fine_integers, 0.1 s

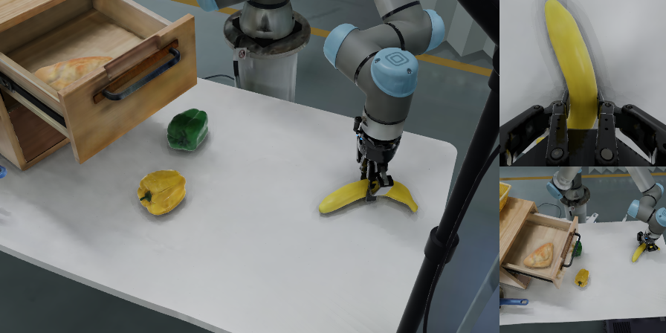R 220 599 18, 0 0 -100, -45 -89 0, 37. Camera 895 1075 929, -42 -54 -73, -79 61 0
22032,59860,1805,-30532,7339,14,3728

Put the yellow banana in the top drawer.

22107,59556,4008,-30542,7341,13,0
